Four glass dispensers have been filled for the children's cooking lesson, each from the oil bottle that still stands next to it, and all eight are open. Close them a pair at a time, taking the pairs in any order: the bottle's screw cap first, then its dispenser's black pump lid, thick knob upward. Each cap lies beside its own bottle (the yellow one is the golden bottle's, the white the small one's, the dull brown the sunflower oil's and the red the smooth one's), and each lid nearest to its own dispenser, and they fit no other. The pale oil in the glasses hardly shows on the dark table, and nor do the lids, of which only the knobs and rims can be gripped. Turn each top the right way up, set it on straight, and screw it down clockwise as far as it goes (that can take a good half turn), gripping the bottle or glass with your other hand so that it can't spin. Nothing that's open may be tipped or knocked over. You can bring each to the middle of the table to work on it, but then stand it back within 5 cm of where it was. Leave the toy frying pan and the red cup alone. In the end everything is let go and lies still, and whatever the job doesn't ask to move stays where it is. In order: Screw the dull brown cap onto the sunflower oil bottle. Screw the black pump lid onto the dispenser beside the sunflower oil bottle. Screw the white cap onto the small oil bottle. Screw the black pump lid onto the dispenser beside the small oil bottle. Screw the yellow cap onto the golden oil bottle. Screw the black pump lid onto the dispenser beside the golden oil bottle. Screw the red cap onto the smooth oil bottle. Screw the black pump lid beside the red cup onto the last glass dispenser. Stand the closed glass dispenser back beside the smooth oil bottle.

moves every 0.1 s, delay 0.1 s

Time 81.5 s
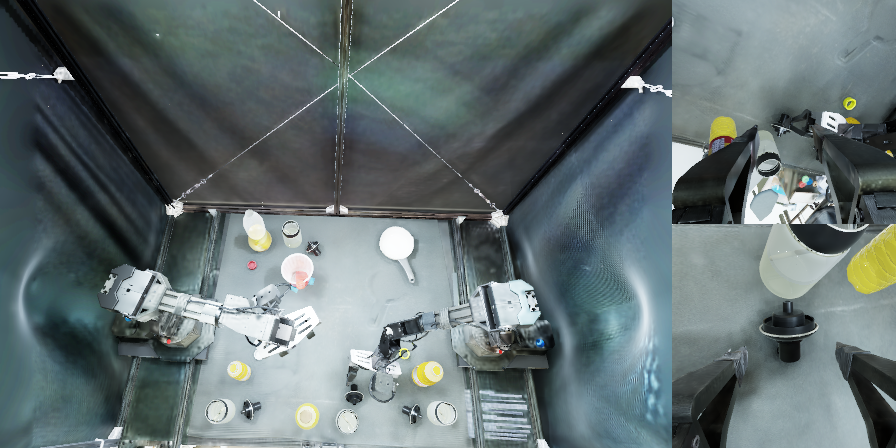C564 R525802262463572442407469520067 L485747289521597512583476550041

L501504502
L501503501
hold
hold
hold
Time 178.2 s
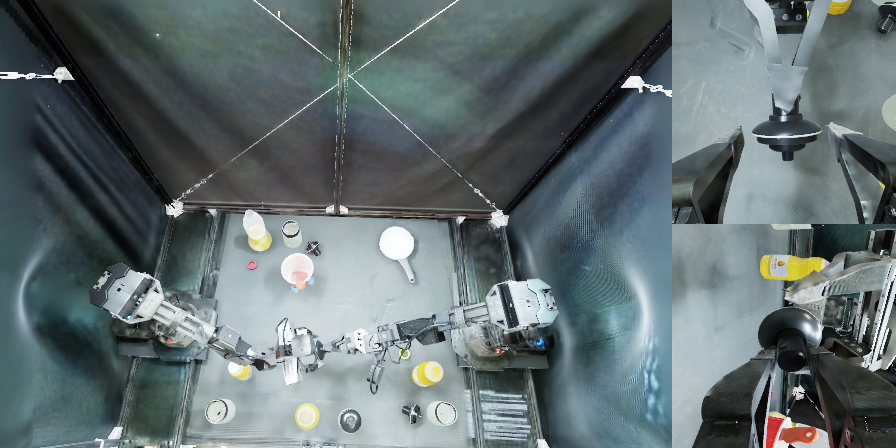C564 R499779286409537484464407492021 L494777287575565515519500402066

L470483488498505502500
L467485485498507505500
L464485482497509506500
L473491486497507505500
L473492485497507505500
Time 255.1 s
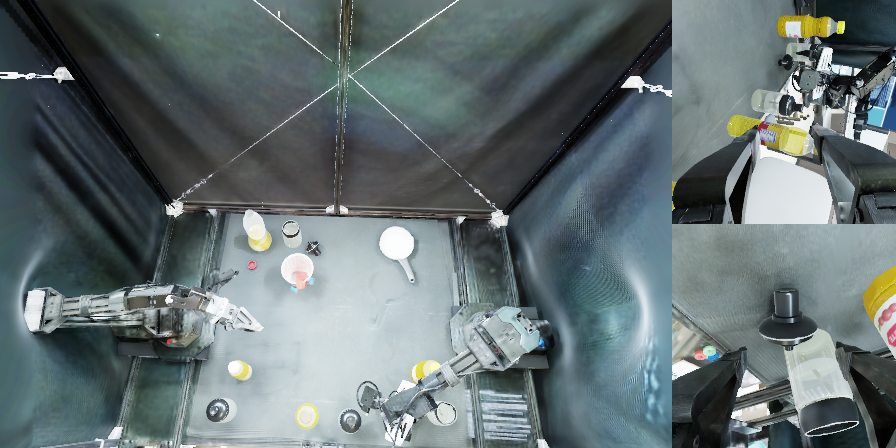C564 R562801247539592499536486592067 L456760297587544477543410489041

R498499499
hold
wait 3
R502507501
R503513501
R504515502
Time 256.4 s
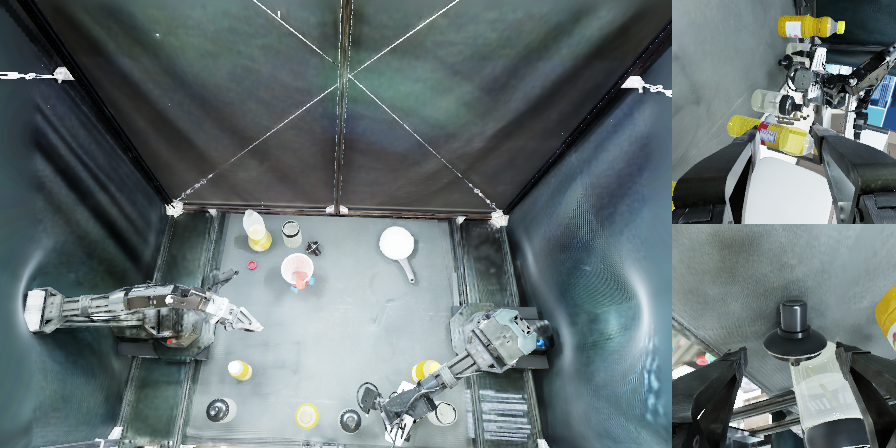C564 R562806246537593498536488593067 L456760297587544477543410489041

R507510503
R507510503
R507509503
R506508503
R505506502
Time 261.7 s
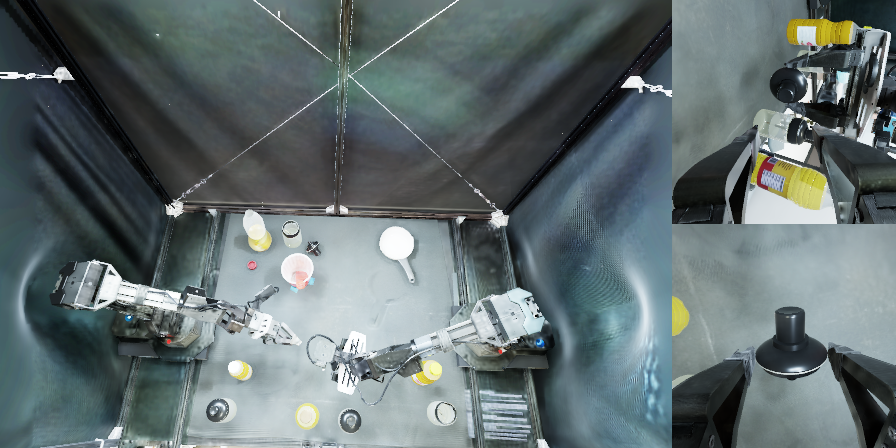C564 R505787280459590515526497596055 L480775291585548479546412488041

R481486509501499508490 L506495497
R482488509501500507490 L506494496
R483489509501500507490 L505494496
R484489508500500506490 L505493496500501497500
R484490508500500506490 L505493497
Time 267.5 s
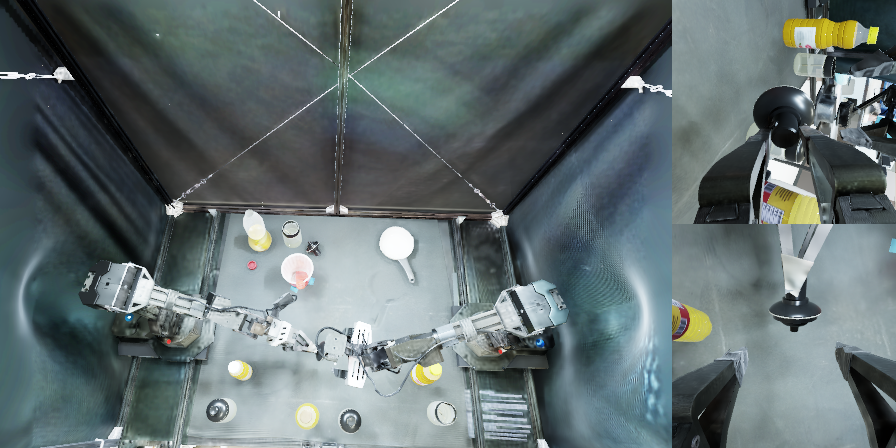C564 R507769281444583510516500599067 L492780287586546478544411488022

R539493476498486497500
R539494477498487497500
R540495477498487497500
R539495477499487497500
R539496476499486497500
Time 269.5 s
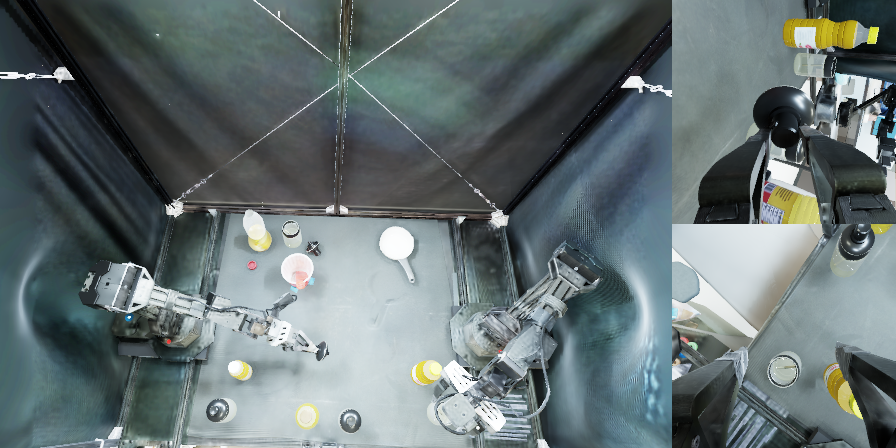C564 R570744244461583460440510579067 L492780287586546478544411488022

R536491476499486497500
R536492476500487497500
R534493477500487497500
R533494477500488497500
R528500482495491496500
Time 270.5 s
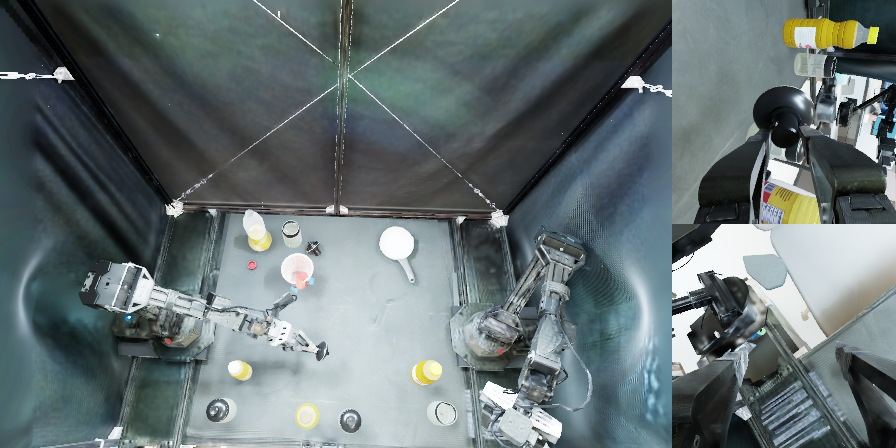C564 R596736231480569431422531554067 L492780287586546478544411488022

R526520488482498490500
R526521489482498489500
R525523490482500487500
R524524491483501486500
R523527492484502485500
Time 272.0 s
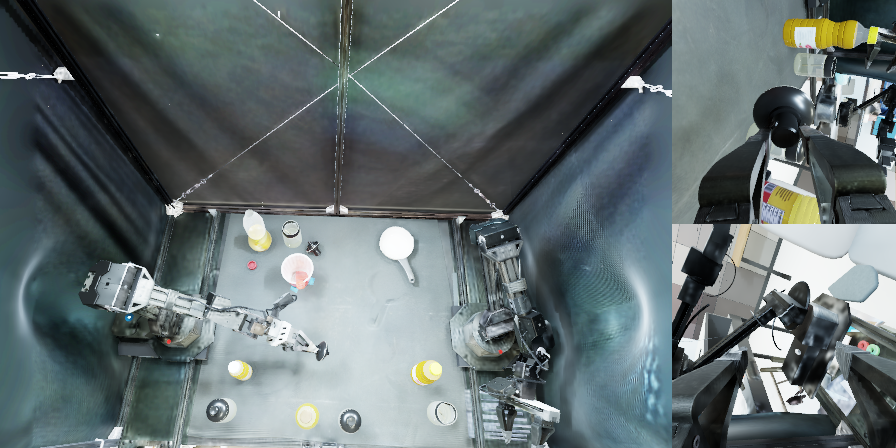C564 R615761228475528407462585536067 L492780287586546478544411488022

R488540511517513507500
R490540512519514511500 L498496501503500503490
R491534511519513512500 L495491501507500506490
R491528510518513514500 L502487500511500510490
R490526510518513515500 L510485497513501512490
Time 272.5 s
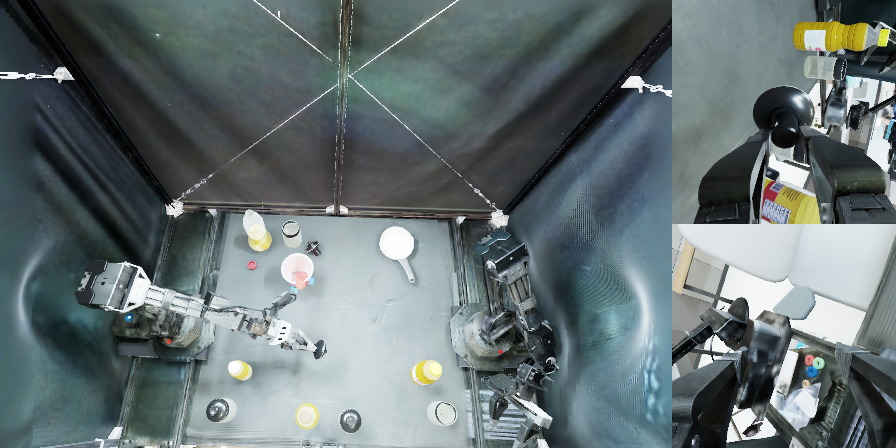C564 R610774233453542422466572560067 L491780288583552481550415484022

R490525510518512516500 L514486496514502514490
R491523510518511516500 L514487495512502516490
R491521509517511517500 L513489495508501518490
R491519509517511517500 L513489494508501518490
R491518509517512517500 L514488495509502518490
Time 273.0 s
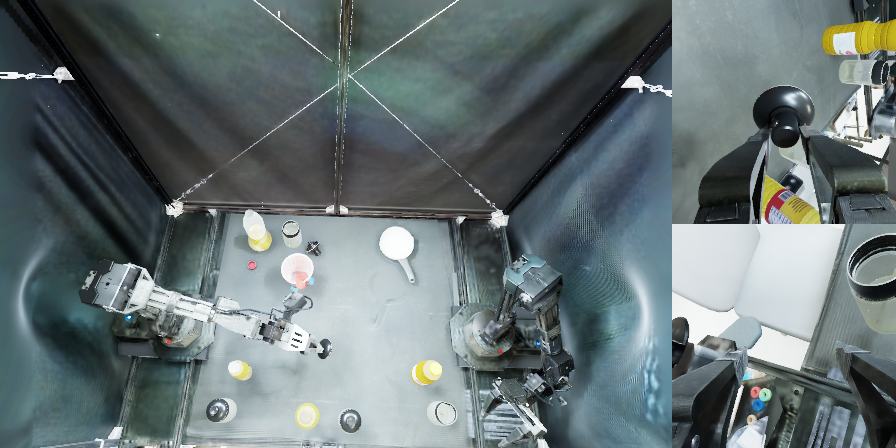C564 R606782236431546444468550581067 L495777288567574492568434467022

R490517510516513516500 L513488496508502518490
R490517511515513516500 L512489495507503518490
R488516511515514516500 L513488495506503519490
R487515512515515516500 L513487496505504519490
R487514512515515516500 L512486496504504519490
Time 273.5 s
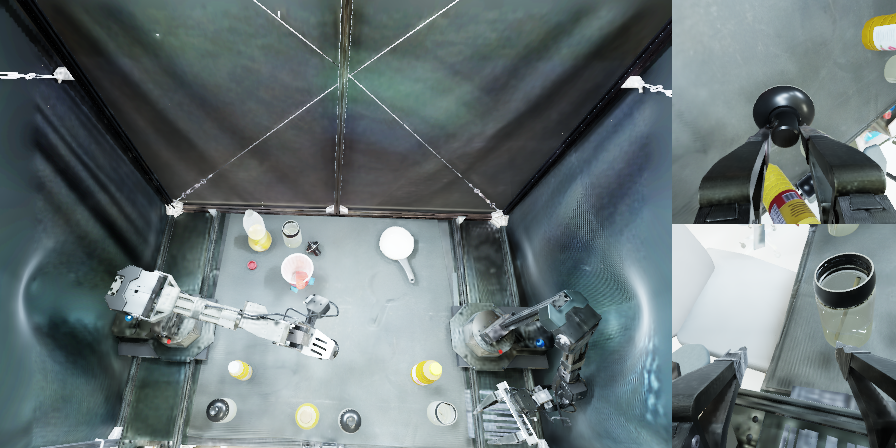C564 R603788239413538468477526594067 L500774287542591500582462458022

R486515513515516515500 L512486496503505519490
R486514513514517514500 L512485498502505519490
R486514514513518513500 L512485500501505518490
R488512513511516512500 L511485502500504515490
R490509512509512509500 L508487502500503511490
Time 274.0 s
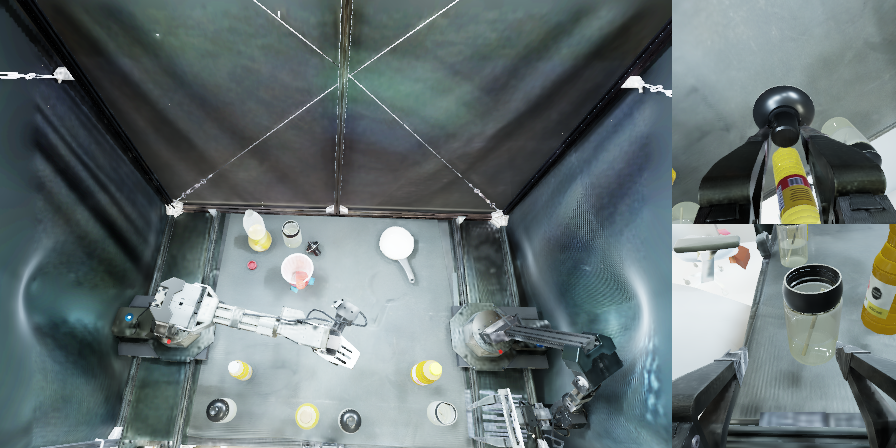C564 R598794242403525496498507600067 L505772284512599501585490448022

R490507510507508507500 L506487502499502506490
R490505509506506505500 L504488502499501503490
R489504509505505504500 L504487502499501502490
R489504508505504503500 L504488503499501502490
R489504508505504503500 L503488502500501502490
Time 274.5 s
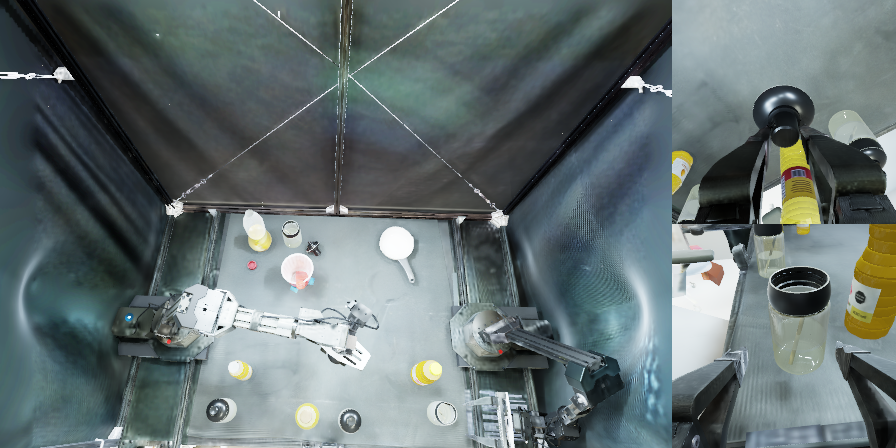C564 R595796243402518508508502600067 L507770284501600500583500444022

R492503507504503503500 L503488503
R494502507504502503500 L502490503
R496501506504500503500 L501489503
R497501505503500502500 L501489503
R497501506503500502500 L501489503
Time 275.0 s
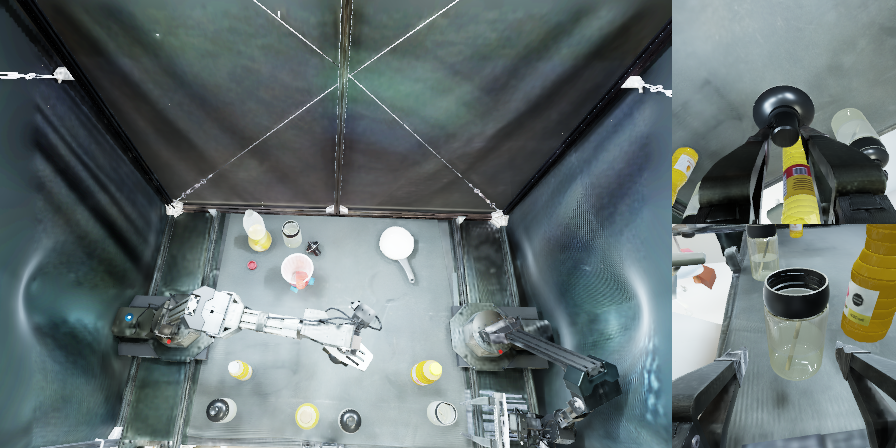C564 R593797244402517511511500599067 L508770284498600500582502443022

R497501506503500502500 L501491503
R498501505503500502500 L500492502
R498500505 L500494501
R498500504 L500494500
R499500503 L500496500
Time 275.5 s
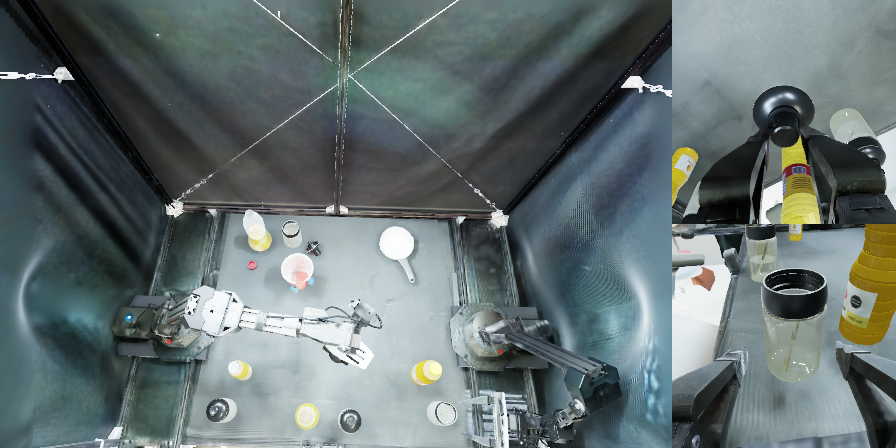C564 R593797245402515511511498599067 L508769284499600500583501444022

L500497500
hold
hold
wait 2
R491501503
R483502505
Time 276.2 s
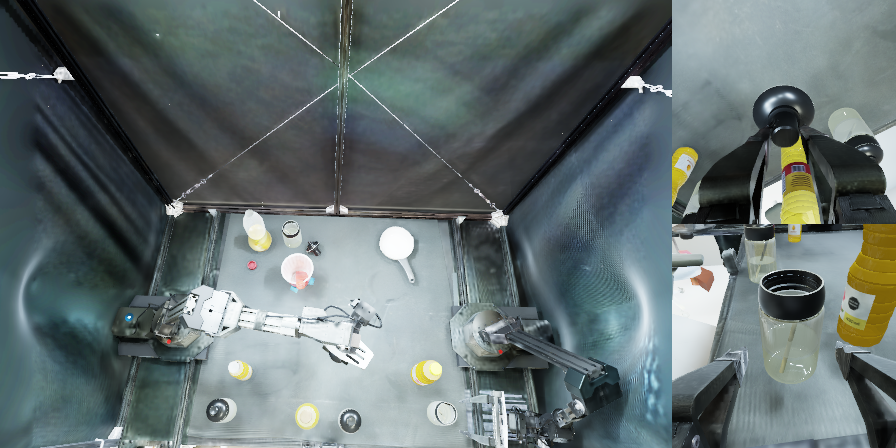C564 R592797245402515511511498599067 L508768284499600500583501444022

R475503505
R472503504
R474503503
R478503502
R485503501
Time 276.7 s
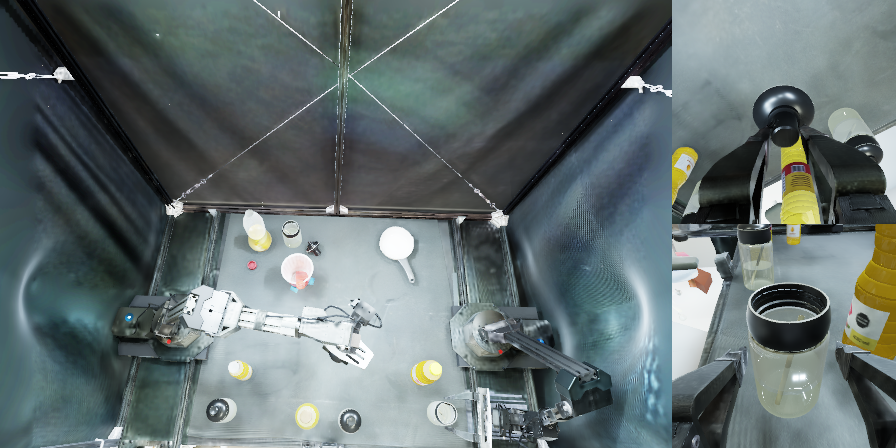C564 R581798248402515512512498599067 L508768284499600500583501444022

R490502500
R495501500
R498501500
R499501499499500499480
R499501500500500499480
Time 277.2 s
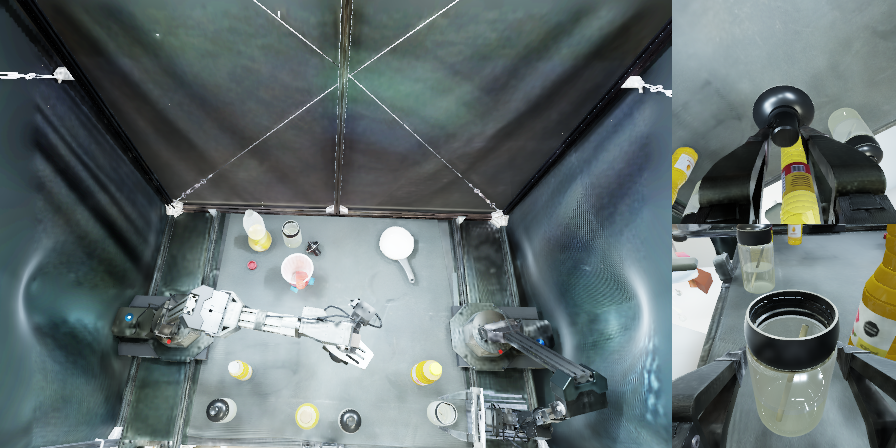C564 R579798248402515511511498599064 L508768284499600500583501444022

R499501500500501500487
R500500500500500500487
R500501500500500500487
R500492500
R500483500
R489478497500502500490
R478477494499504500490
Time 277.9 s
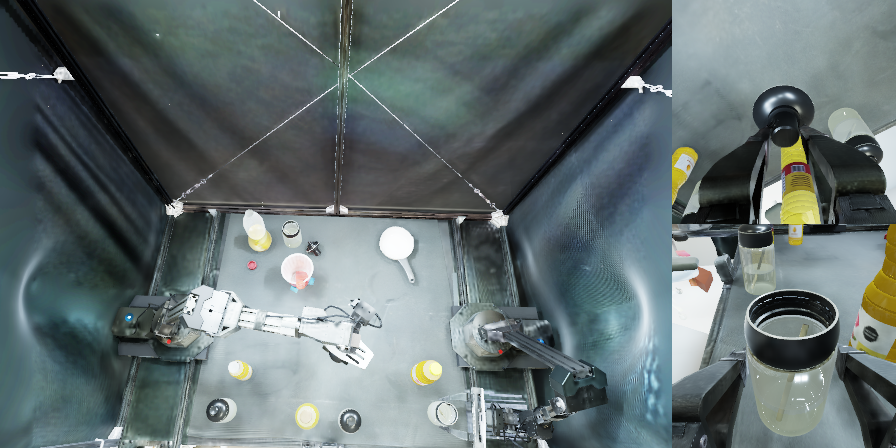C564 R578796247402516511511497599061 L508768284499600500583501444022

R466484493499506501490
R461490490498506501490
R462494488498506501490
R462496490499506501490
R460497491499506501490
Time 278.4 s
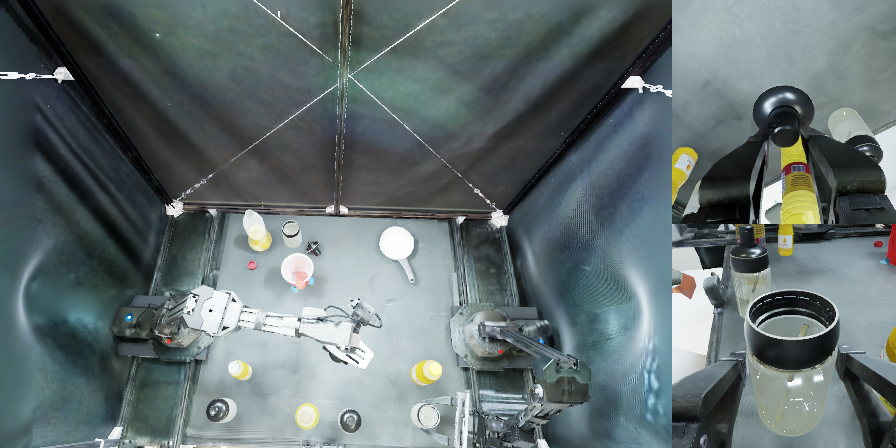C564 R564792246403516521520497598061 L508768284499600500583501444022

R461498493499505501490
R460497497499506501490
R460497501499507501490
R461496502499507501490
R462497508499507501490
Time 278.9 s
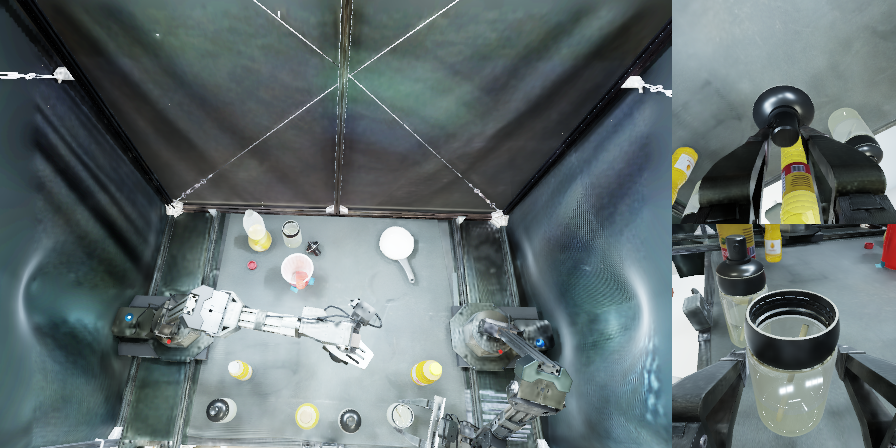C564 R546793247406516531531497595061 L508768284499600500583501444022

R463496512499507501490
R465496513499506501490
R467495517499506502490
R469495521499506502490
R471495523500506502490
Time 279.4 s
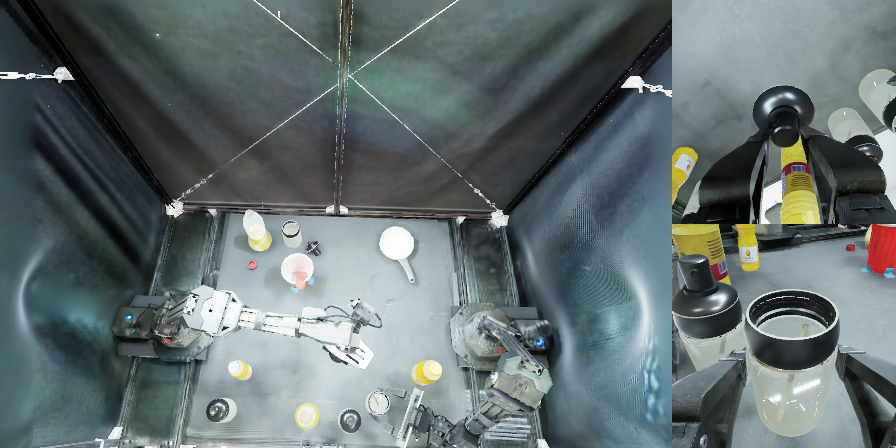C564 R532793256411517542542497591061 L508768284499600500583501444022

R473495525499506502490
R475494528499506502490
R477494528499506502490
R480494531500506502490
R482494532499505502490
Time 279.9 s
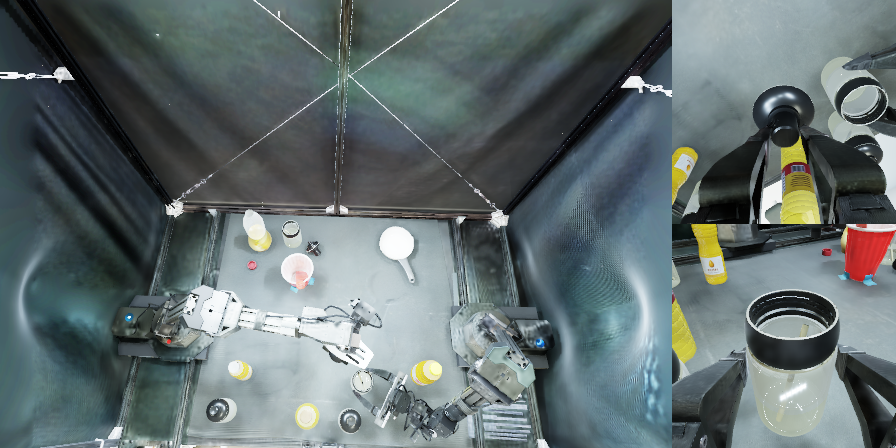C564 R522794270416516551551496586061 L508768284499600500583501444022

R485495529499504501490
R489502522499503502490 L510506496
R492508514499502502490 L519511492
R495508505 L517513493
R497507500 L515514493
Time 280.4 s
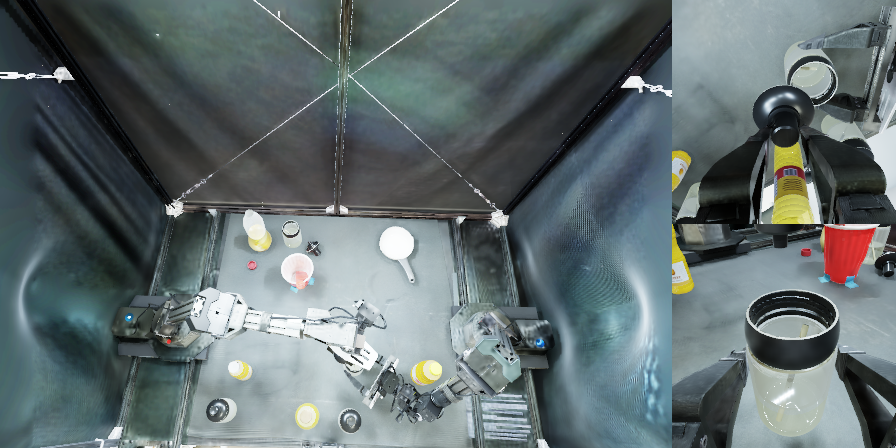C564 R517796282419517557557497582061 L512769284500600500583500444022

R497505498 L514514491
R498503497 L513515491
R498504497 L511514491
R498504497 L507510492
R498503497 L503510494
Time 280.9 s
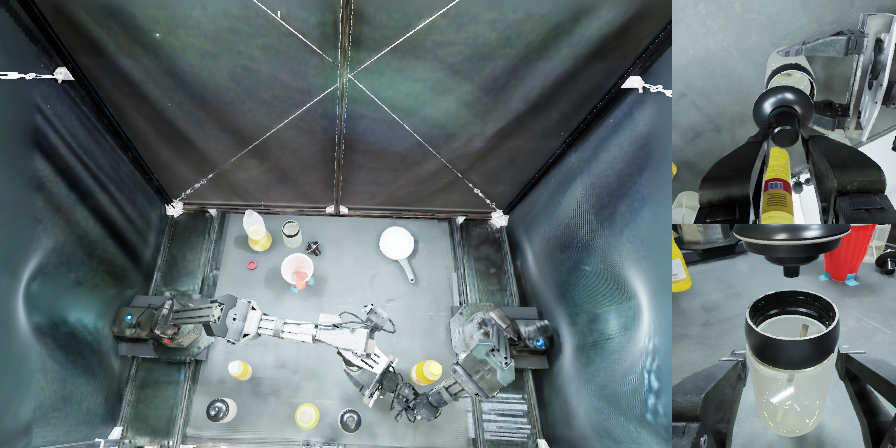C564 R517798283419515557557498582061 L518773282500600500583500445022

R498504497 L501511495
R498503497 L500513496
R498503497 L499514495
R498503497 L499513496
R499503498 L498511496
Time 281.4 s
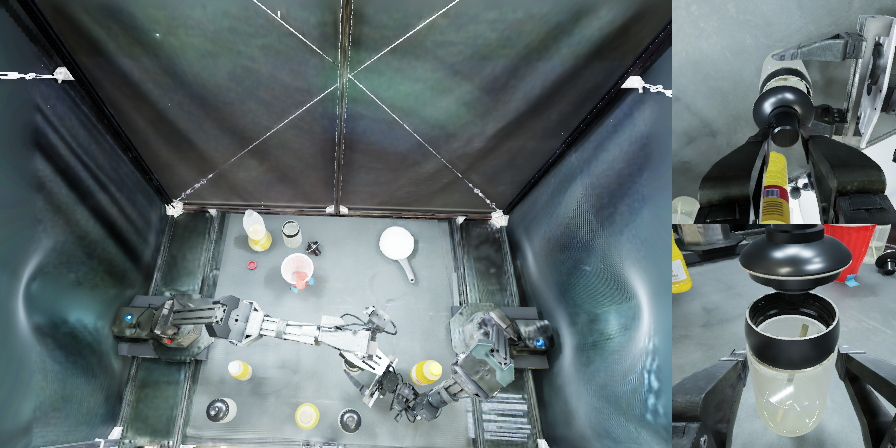C564 R517798283419515557557498582061 L519776282500600500583500445022

R499504497 L498508496
R499503497 L497505496
R499503498 L498503496
R499503497 L498502496
R499503498 L498502497
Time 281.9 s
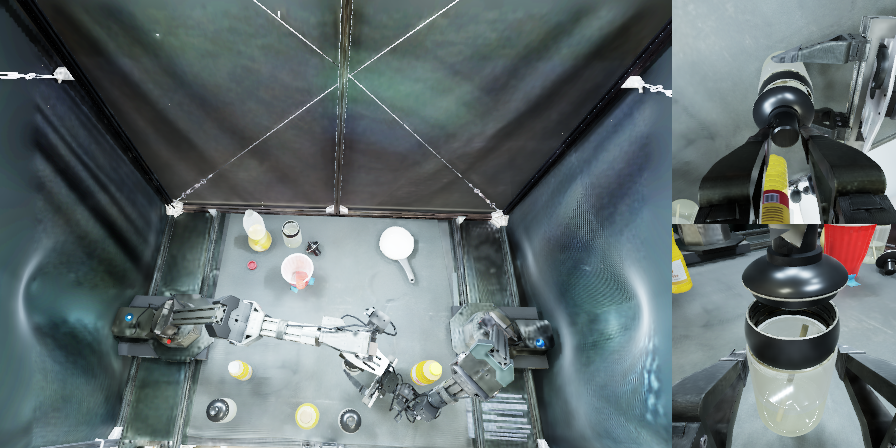C564 R517798282419515557557498582061 L519778281500600500583500445022

R499503498 L498502497
R499503498 L498502498
R499503498
R499503497
R499503498
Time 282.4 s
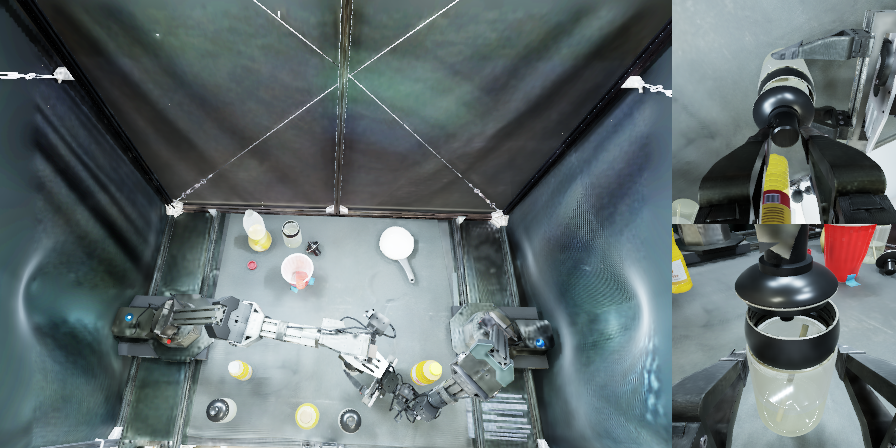C564 R517798282419515557557498582061 L518779281499600500583501444022

R499503498
R499503498
R499503498 L500498500
R499503498 L500498500
R499503498 L500498500
R499503498 L500498500
R499503498
R499503498
R499503498
R499503497 L502503500
R499503498 L504506500
R499503498 L503511500
R499503498 L503515500
R499503498 L501517501
R499503498 L500516501
R499503497 L499515501
R499503498 L499512500
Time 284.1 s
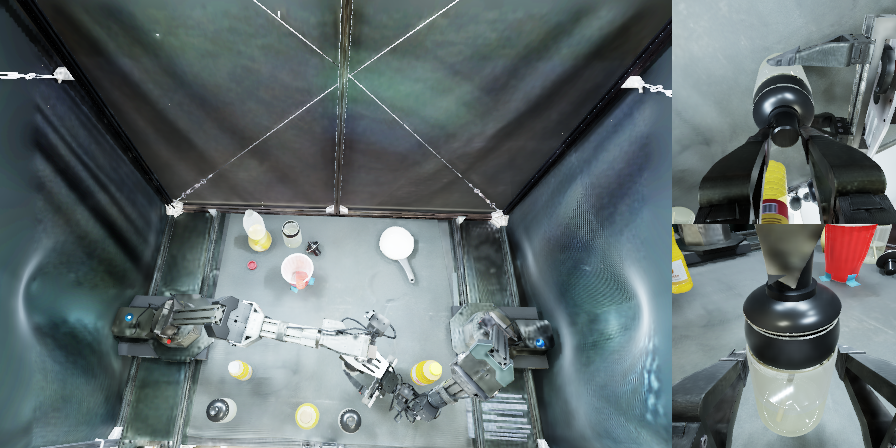C564 R517798282419515557557498582061 L519782281501600500583500444022

R500503498 L499512501
R499503498 L499512500
R499503498 L500510500
R500503498 L501507500
R500503498 L500508500500521503490
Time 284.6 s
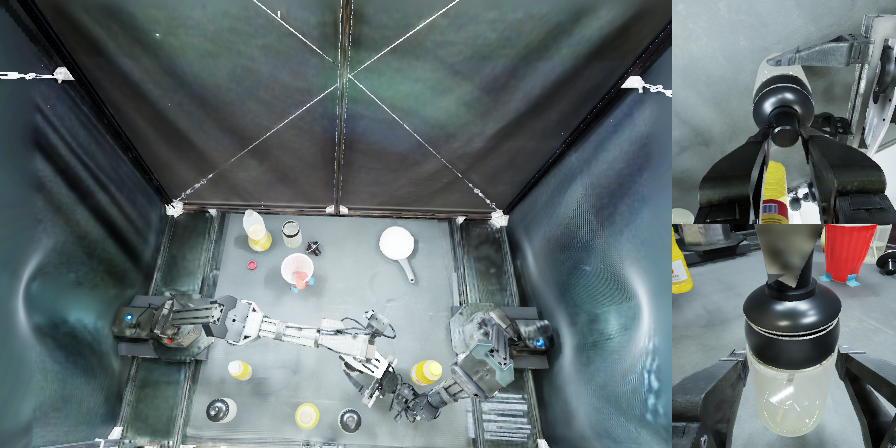C564 R517798282419515557557498582061 L519782281501600500583499444022

R499503498 L500508500500542503490
R499503498 L501508501500533502490
R500503498 L501509500500514502490
R500503498 L501509499500503501490
R499503498 L501509499
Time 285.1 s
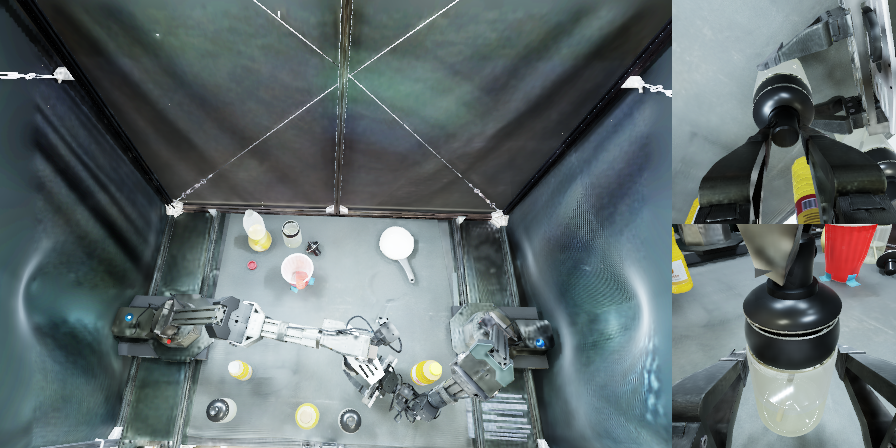C564 R517798282419514557557498582061 L519782281500600500559500419022

R499503498 L501509499
R500503498 L500508499
R500503498 L500508499
R499503498 L500506499
R499503498 L501505500
R499503498 L501504500
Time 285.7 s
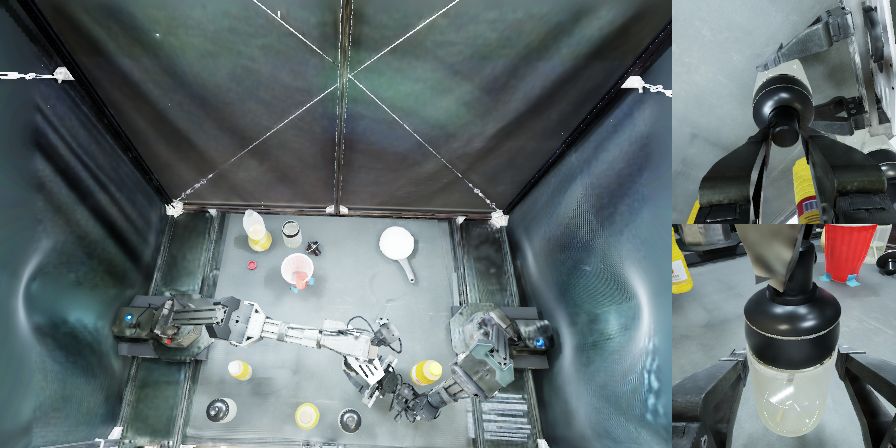C564 R517798282419514557557498582061 L519783281500600500558500418022

R499503498 L501504500
R500503498 L501504500
R500503498 L501504500
R500503498 L501504500
R500503498 L501504499
R500503498 L501504500
R500503498 L500505500
R499503498 L501504499
R499503498 L500505500500507501490
R500503498 L499507500500514501490
R499503498 L500505500500531501490
R499503498 L499505500500545501490
R500503498 L499504500500552501490
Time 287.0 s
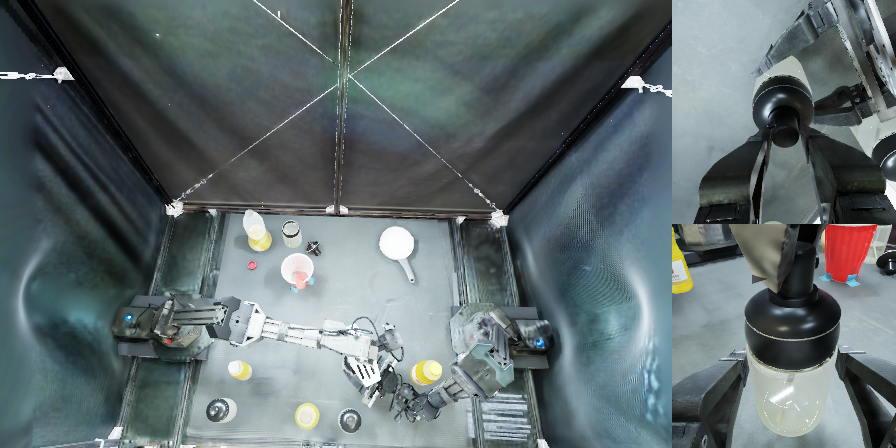C564 R517798282419514557557498582061 L519783282499600499533500406022

R499503498 L499505500501553501490
R499503498 L499505500501554501490
R500503498 L500505500501554501490
R500503498 L500504499500554500490
R499503498 L500504499500554501490
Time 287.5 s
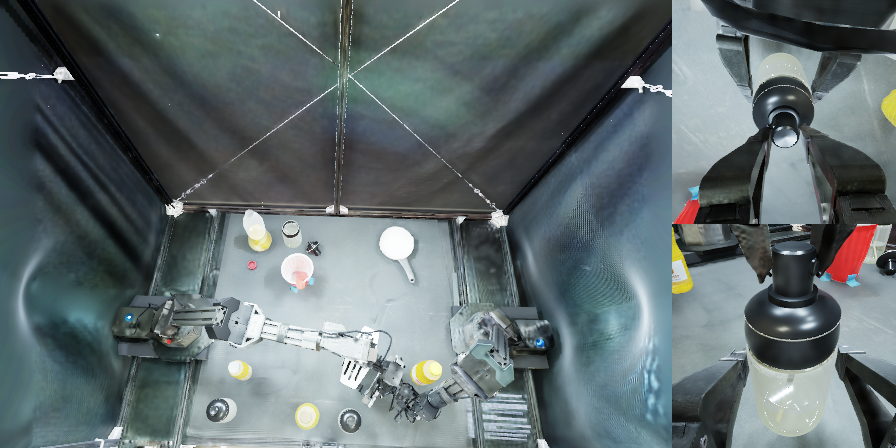C564 R517798282419514557557498582061 L520783282499600500449500414022

R500503498 L500503499500554501490
R499503498 L499504499500553501490
R499503498 L499504498500553501490
R499503498 L499504499500553501490
R499503498 L499504498500534501490
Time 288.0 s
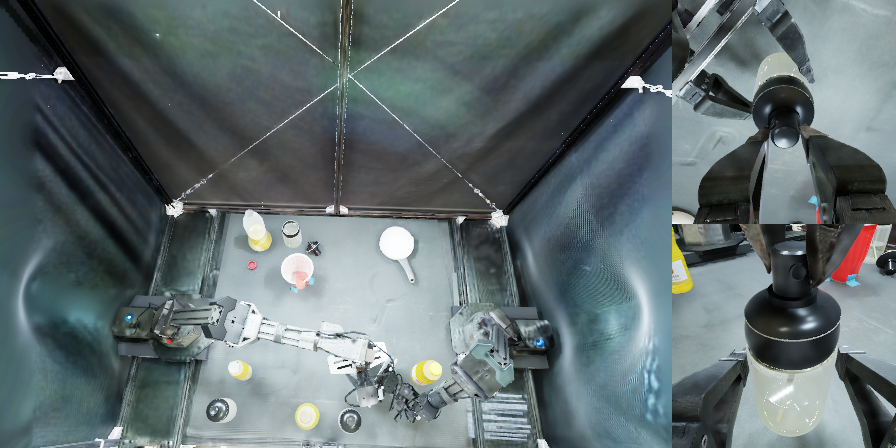C564 R517798282419514557557498582061 L522783282499600501401499483022

R500503498 L498504498500515501490
R500503498 L498503498499504501490
R500503498 L498503499
R500503498 L498503498
R499503498 L498503498
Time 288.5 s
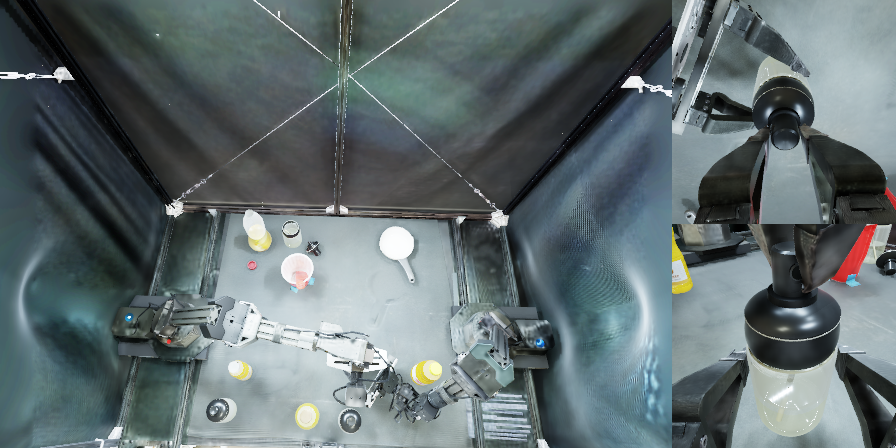C564 R517798282419514557557498582061 L522783282499600501400499503022

R500503498 L498503498
R499503498 L498503499
R499503498 L497503498
R499503498 L498503498
R499503498 L498503498
R499503498 L498503498
R499503498 L497503499
R499503498 L497503498500501501521
R499503498 L498502498499501501521
R500503498 L497502498500501501517
R499503498
R499503498 L499498501
R500503498 L500497501
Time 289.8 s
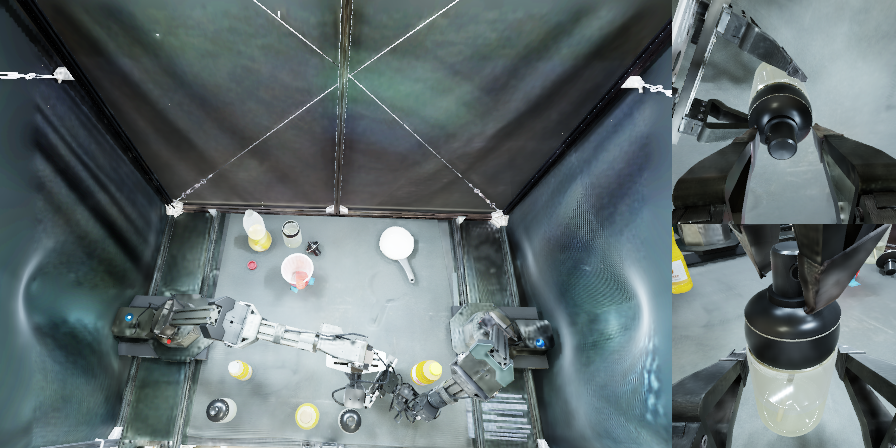C564 R517798282419514557557498582061 L521785281498600501400498505041

R499503498 L501497501
R499503498 L500492501500500500512
R500503498 L501486501500500500512
R500503498 L502480501500500499507
R499503498 L502476501
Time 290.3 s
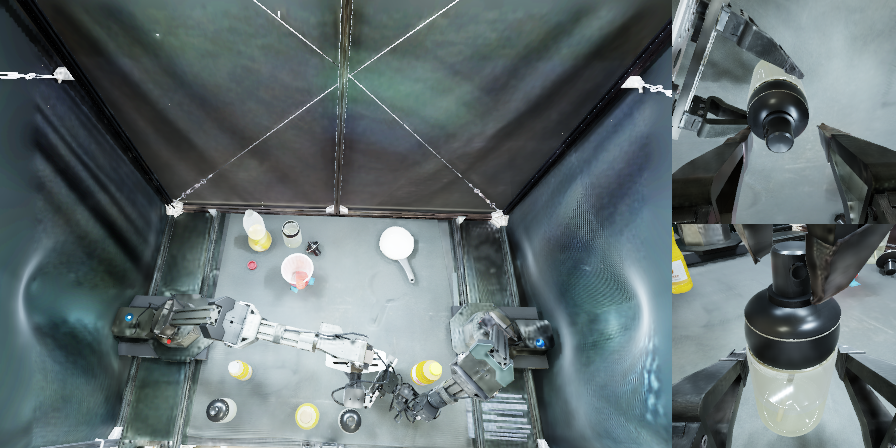C564 R517798282419514557557498582061 L520781281497600501400497505052

R499503498 L502473500
R500503498 L502470501
R500503498 L488482506500502503500
R500503498 L473494512501504506500
R500503498 L475497511500504505500
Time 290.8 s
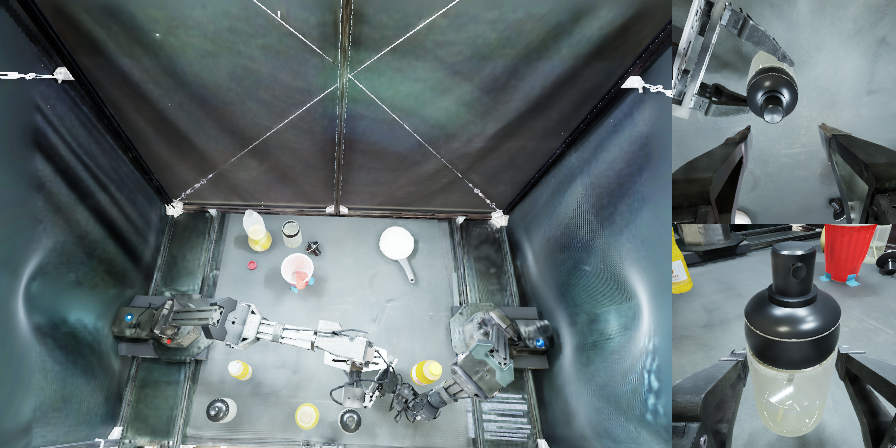C564 R517798282419514557557498582061 L518774281495600502400495507052

R500503498 L473496514500503504500
R499503498 L469500518500503504500
R500503498 L464500522500504504500
R500503498 L476499517500502502500
R499497498 L476500518500502502500
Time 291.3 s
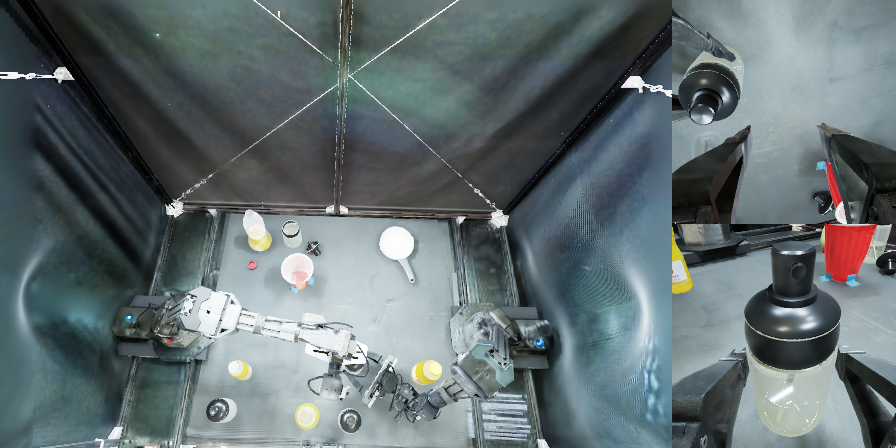C564 R517798282419514557557498582061 L504774287487599503402487515052

R499491498 L471503521500503502500
R500486498 L466504524499503502500
R500487498 L477502519
R503484492499501502490 L477504519499500501500
R506480485500503503490 L472506521499502501500
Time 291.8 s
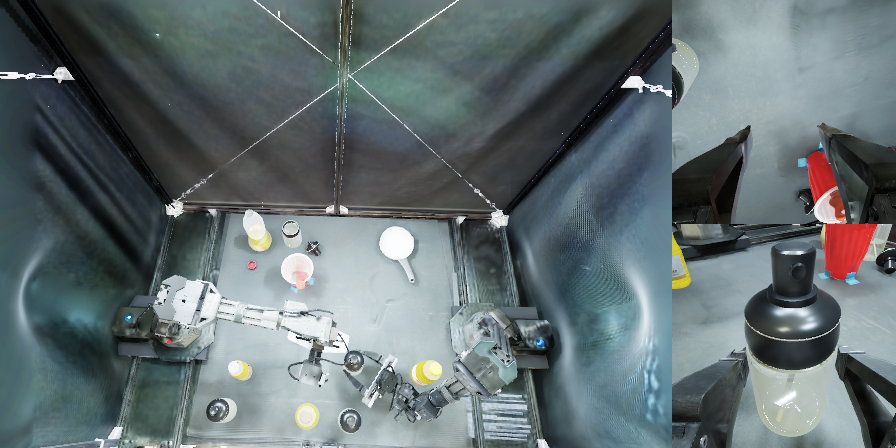C564 R517798283420518557557496582061 L493775293484599503403484519052

R508478478499503503490 L467507525
R504479479499501504490 L478506519
R508482474498502504490 L478506521
R514485470499504504490 L474509523499500501500
R519487462499504504490 L469509528
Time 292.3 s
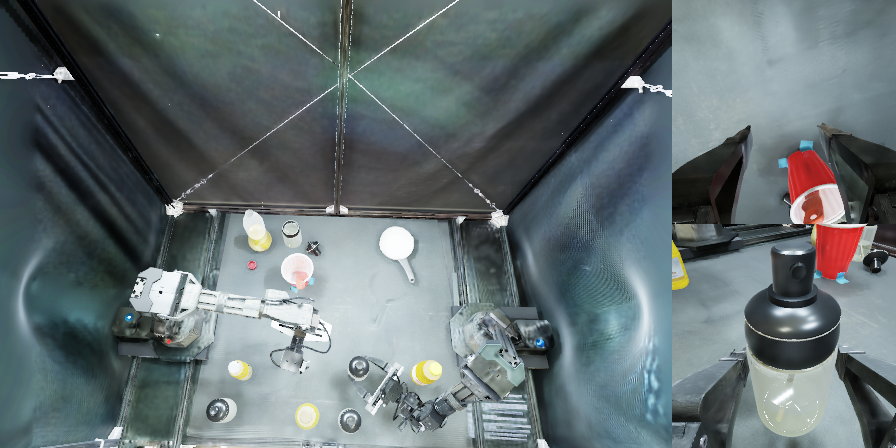C564 R521795277423517562562495578061 L481777301484599503404484522052

R514490469499502503490 L478508521
R516492473499501503490 L479509521499499500500
R520492473 L476511524499499499500
R525492468500501502490 L471512530499497499500
R518492473 L479510523499497500500
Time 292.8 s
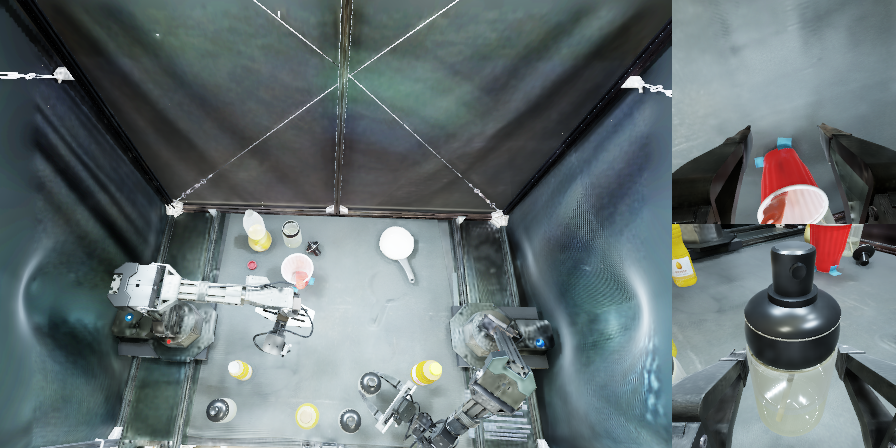C564 R530794267426517565565497576061 L471780310486599501404486523052

R520493476500498502490 L479510523500496500500
R524493477500497502490 L477513525500496499500
R530493473500495502490 L473514531499495498500
R523493477499495502490 L480511524499495499500
R524493481499493502490 L481512524500494500500
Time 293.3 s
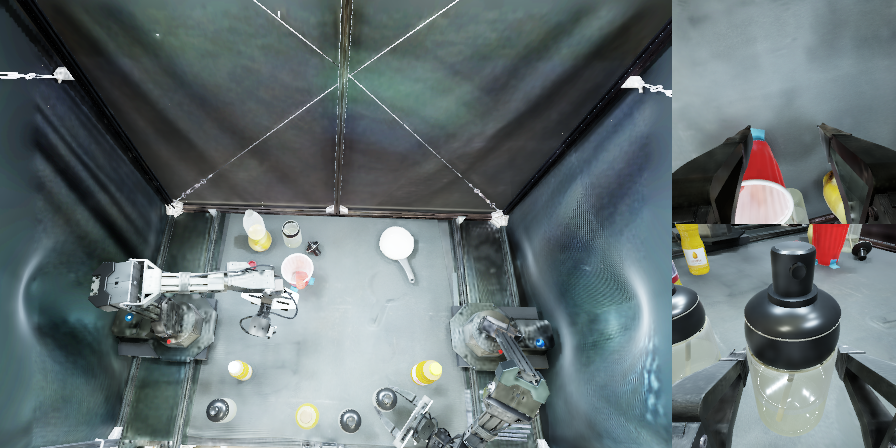C564 R541794256423517561562496579061 L460783323490600499402491517052

R529493485499492502490 L479514525500494500500
R535491483499490503490 L475516532500492499500
R526490484499491503490 L481512525499493500500
R526490487498490502490 L482513525499493500500
R529490491498489502490 L480515527499493500500
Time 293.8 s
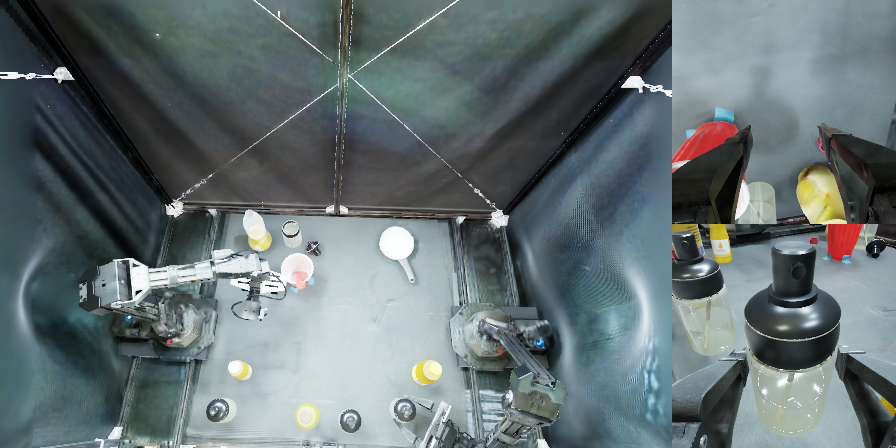C564 R551794251417516553553496585061 L453786332493600499401493510052

R535491489498486502490 L477517533500490499500
R526492490498489502490 L483514524500492500500
R524492492498488501490 L483514524500492500500
R526493496498487501490 L482516527499493501500
R531493495499485501490 L478517535499490500500
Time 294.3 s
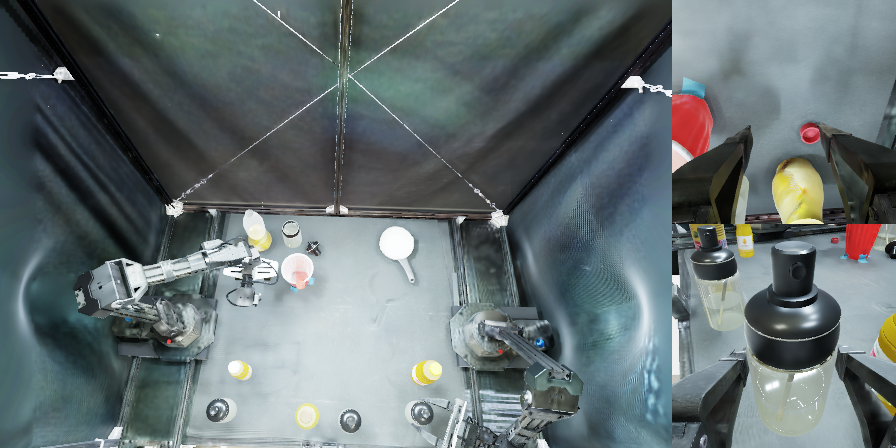C564 R563793249409516539539496592061 L446790343497600500400497500052

R523494494499488501490 L483515524499492501500
R521494497499489502490 L484518523499492501500
R522494499498488501490 L484521526499493501500
R526494499499486501490 L480524532499492501500
R523503497499487501490 L484530524499493501500
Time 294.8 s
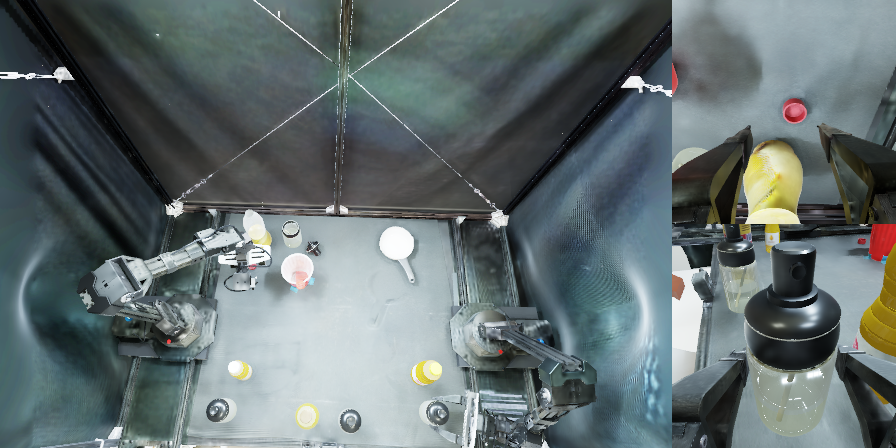C564 R574792248403516520520497598061 L439795357500600501401500488052

R518513499499490501490 L490537513498496502500
R510517500500495501490 L494529503498498502500
R505516500 L495517500498499502500
R502509500 L495510500498499502500
R502503500 L495508500498499502500
